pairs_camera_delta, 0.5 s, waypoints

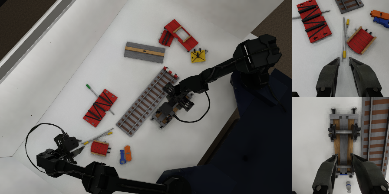R 133 30 1241, -12 33 94, -73 -67 15, 32. L -303 221 1224, 52 -13 85, 49 85 -17, 23. Camera 1280, 0 -21 -98

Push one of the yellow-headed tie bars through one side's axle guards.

R: position x=+1 y=+0 z=+0 rotation rx=+0.0 ry=+0.0 rz=+0.0 grip=-1 | L: position x=+12 y=-2 z=+14 rotation rx=-0.6 ry=+0.0 rz=-0.1 grip=+1
